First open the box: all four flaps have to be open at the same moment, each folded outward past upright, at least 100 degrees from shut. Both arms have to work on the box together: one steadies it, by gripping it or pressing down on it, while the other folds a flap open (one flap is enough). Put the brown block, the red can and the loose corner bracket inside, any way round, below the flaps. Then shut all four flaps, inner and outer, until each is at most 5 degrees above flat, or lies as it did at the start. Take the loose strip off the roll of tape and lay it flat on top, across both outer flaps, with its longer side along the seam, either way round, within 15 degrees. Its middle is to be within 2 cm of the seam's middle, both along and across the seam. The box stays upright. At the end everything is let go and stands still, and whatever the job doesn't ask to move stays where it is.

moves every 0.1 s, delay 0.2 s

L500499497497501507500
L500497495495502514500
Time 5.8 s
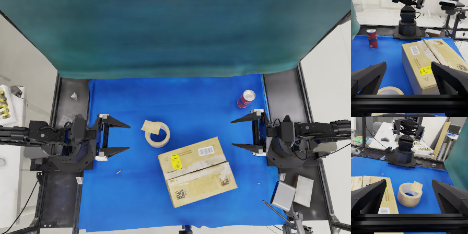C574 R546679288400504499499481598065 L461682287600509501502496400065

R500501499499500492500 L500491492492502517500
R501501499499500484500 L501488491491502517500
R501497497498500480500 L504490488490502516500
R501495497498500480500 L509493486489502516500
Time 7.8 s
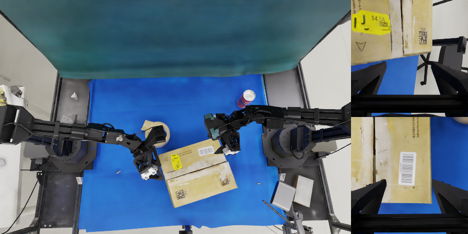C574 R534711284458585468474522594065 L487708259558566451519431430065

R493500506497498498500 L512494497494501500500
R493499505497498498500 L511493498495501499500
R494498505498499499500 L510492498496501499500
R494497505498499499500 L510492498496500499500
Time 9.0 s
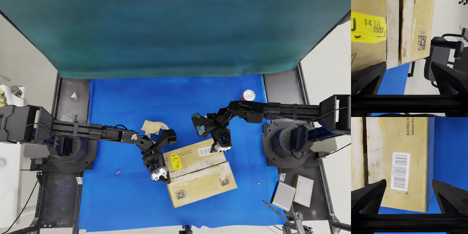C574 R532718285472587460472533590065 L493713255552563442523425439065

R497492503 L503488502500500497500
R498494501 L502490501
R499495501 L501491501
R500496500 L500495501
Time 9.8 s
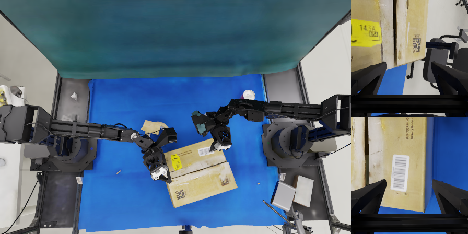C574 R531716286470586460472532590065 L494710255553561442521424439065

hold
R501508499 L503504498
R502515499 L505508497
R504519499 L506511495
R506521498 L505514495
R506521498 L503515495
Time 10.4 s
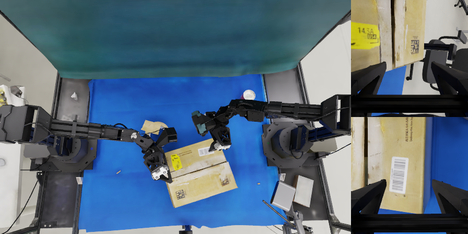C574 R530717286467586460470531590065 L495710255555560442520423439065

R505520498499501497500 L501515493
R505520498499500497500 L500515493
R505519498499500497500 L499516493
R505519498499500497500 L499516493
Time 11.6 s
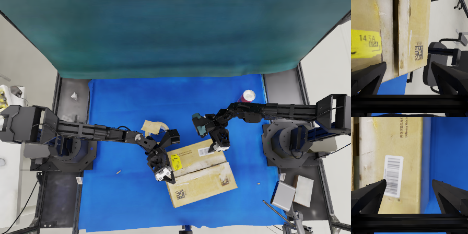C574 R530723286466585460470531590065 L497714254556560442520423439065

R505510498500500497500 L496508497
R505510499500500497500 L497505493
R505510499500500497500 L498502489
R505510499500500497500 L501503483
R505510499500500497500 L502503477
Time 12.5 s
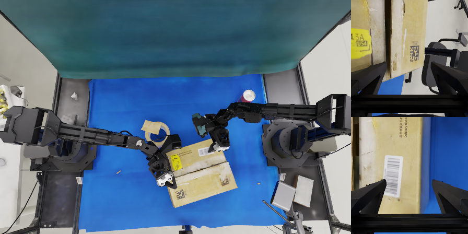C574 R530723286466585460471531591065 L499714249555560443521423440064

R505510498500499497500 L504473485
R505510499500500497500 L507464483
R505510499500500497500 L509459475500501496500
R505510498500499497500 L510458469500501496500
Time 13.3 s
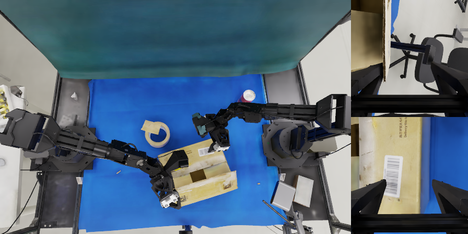C574 R530723286466585460471531591065 L502702234552563442523424439064

R506510499500499497500 L513495466
R506510498500499497500 L514500465
R506510498500499496500 L511499476
R506510499500500496500 L507496488
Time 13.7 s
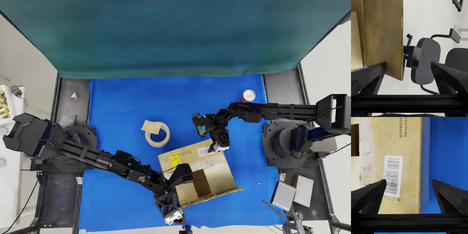C574 R530723286466585460471531590065 L505700222552562442522424439064

R502496499505500495500 L498481507500494501500
R499481498511499493500 L490468520500488505500
R495477496517498494500 L484465518500484505500
R490477494520498497500 L480468512500483504500
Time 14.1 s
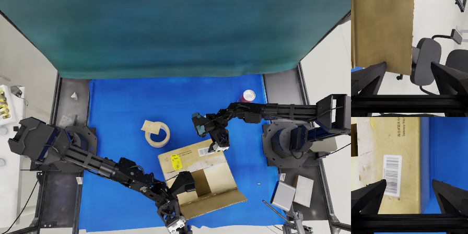C574 R531722286469588463474530592065 L505702218552565444528425440064

R488481490521497498500 L477479505500482504500
R488483487521497498500 L475482502500482503500
R490485481521497497500 L473483503500482502500
R492488478521497496500 L472483505500481502500
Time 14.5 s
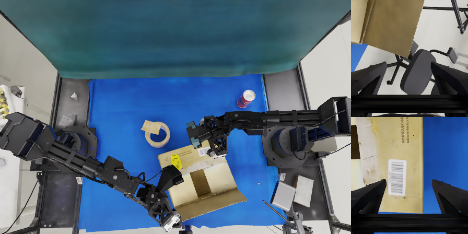C574 R528716284475595483475510596065 L499695222556570456550429450064

R493492476521498496500 L470485506501481502500
R493494475522499496500 L468488507502481502500
R491495474522500497500 L467490506502480501500
R490496474522500497500 L466491505502480500500
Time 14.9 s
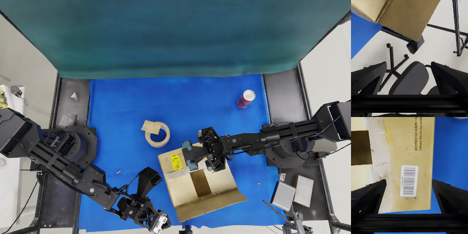C574 R527712276480598507473488596065 L488692222560574470566433466064

R489496475521500499500 L468493504502481498500
R489497478518500500500 L472494504502484497500
R490498481515501500500 L478495504501487497500
R493498489510501501500 L488495505501492497500
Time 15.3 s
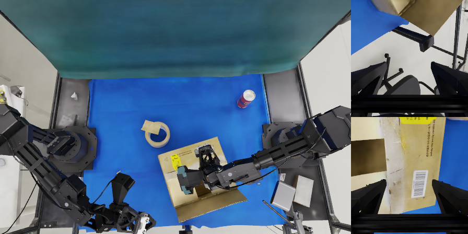C574 R524712267484594530473466590065 L476691222563576487574435483064

R494498492508501501500 L491495505501493497500
R494498491507500502500 L491496505501493497500
R495498490508500501500 L490496504501494497500
R495497490507500502500 L491496503500495497500
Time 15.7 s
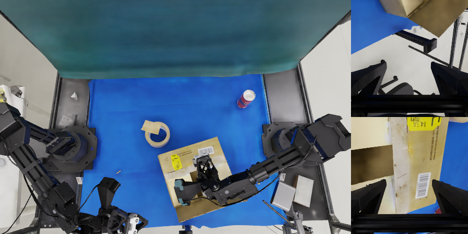C574 R523712263485590541473457586065 L471691222566575495575434491064

R495497491506500502500 L492496504500495497500
R495497492506500502500 L493496504500494497500
R496497492506500502500 L493496503501495498500
R497497492505500502500 L494496503501496498500
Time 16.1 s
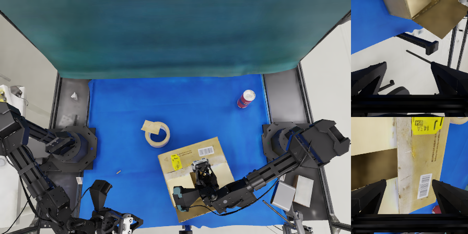C574 R522712260486587547473451583065 L467692222567575499574433496064

R497497494504500502500 L498497503500497498500
R497496497502500502500 L500496503
R497497498 L502496503
R497497499 L502496504
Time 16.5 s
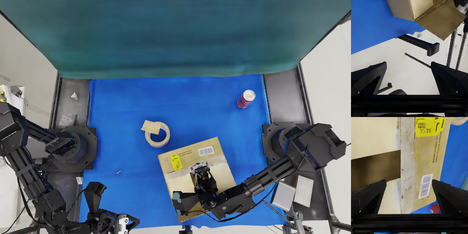C574 R521713259486585550473448581065 L465692222567574502574433499064

R497496499 L502496504
R498497499 L502496503
R500499499 L501496502
L501498502
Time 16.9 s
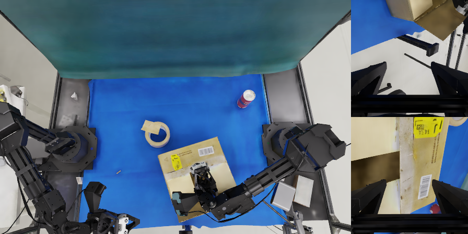C574 R521712259485585551473447581065 L465691222567574502574433499064

hold
hold
hold
hold
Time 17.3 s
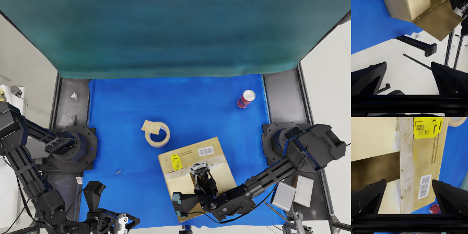C574 R521712258484585551474447580065 L465691223568573502573432499064

R498512508
R496524517
R494533524
R493535529
R494526529
R496517527
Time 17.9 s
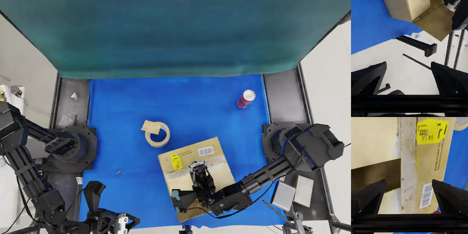C574 R519719262483585551473447580065 L465691223568573502573432499064

R499509518
R500505511
R501493506
R502482505
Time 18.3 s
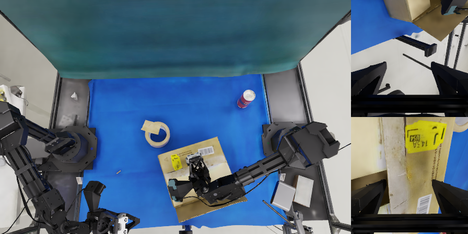C574 R517724268483585551475447581065 L465691223568573502573432499064

R501472507
R498465508
R495461514
R493461521
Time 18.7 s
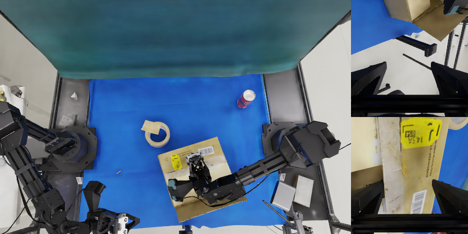C574 R518720269485584552472446579065 L465691223568573502573432499064

R491460530499502502500
R490461538499502502500
R489466542499502502500
R488471543499502503500
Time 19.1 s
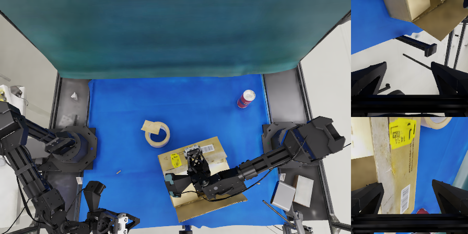C574 R515709275485584552471446579065 L465691223568573502573432499064

R491479534499501503500
R491486535499501503500
R489491537
R491492532
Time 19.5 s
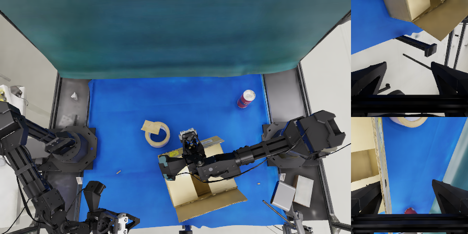C574 R511703287486584552472446580065 L465691223568573502573432499064

R491498533
R491503532
R493502524
R497502515
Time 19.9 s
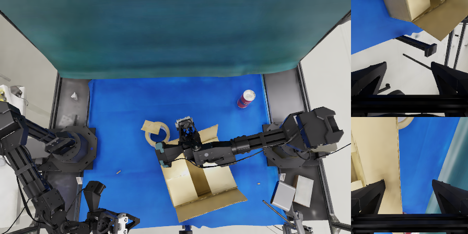C574 R508703297485584551473447580065 L465691223568573502573432499064

R500491496500494499500
R501481483499487499500
R500480479498482500500
R498482479497479501500
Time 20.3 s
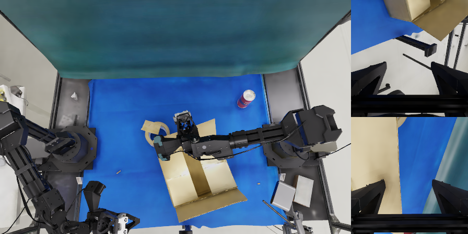C574 R507703300484585551470447579065 L465691223568573502573432499064

R499490484498478501500
R501496488498479501500
R501498488498479501500
R501498486498479501500
